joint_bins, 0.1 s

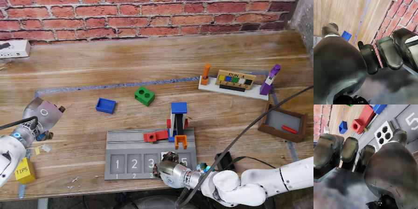R joints 32 -61 -144 -134 -101 -17 22, 392 -46 70, 70 -3 -71, -5 -100 -1, 76, tips -10 -118 249, -8 -208 250, 12 -136 156, 36 -137 149, 50 -146 133. L joints 83 61 -35 -132 43 -19 -40, 483 325 269, 33 26 -91, 91 -33 23, 59, tips -47 137 231, -46 207 228, -16 150 130, 6 152 125, 21 164 111. Camera 27 31 1134, 50 -4 -87, -8 -100 0

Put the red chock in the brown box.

128 128 128 128 128 128 128 207 128 128 128 128 128 128 128 128 128 128 128 128 128 128 128 128 128 128 128 128 128 128 160 128 128 128 128 128 128 128 128 128 128 128 128 128 128 128
